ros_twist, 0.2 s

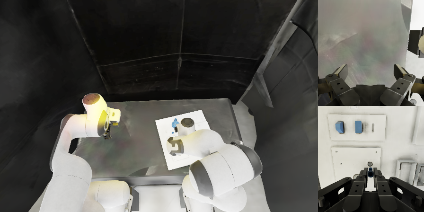R 289 -191 66, -7 -2 -100, 21 -98 1, 11. L 331 248 311, 1 2 -100, -100 3 -1, 85. Camera -85 -27 1222, 52 -1 -85, -5 -100 -2

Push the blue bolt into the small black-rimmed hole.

right_twist: {linear: {x: 0.003, y: 0.001, z: 0.000}, angular: {x: 0.00, y: 0.00, z: 0.00}}
right_gripper: {position: 0.000}
left_twist: {linear: {x: 0.000, y: 0.000, z: 0.000}, angular: {x: 0.00, y: 0.00, z: 0.00}}
left_gripper: {position: 0.085}
